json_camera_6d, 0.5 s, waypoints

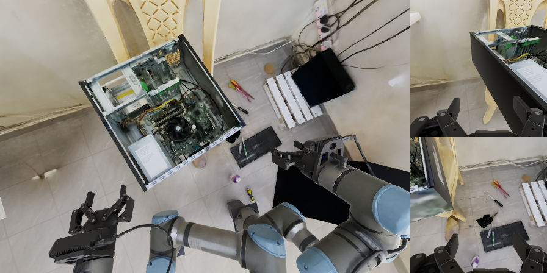R 276 34 544, -21 -34 92, 96 -23 13, 87. L -291 157 461, -23 -74 63, 97 -19 13, 88. Camera 1180, 12 -15 -98
{"right": {"position": [0.276, 0.034, 0.544], "rotation": [-0.171, -0.909, -0.380, 0.963, -0.235, 0.129], "gripper": 0.087}, "left": {"position": [-0.291, 0.157, 0.461], "rotation": [-0.026, -0.642, -0.766, 0.974, -0.190, 0.127], "gripper": 0.088}}

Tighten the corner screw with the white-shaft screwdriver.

{"right": {"position": [0.316, -0.057, 0.641], "rotation": [-0.412, -0.854, -0.317, 0.873, -0.469, 0.132], "gripper": 0.080}, "left": {"position": [-0.291, 0.157, 0.461], "rotation": [-0.026, -0.642, -0.766, 0.974, -0.190, 0.127], "gripper": 0.088}}
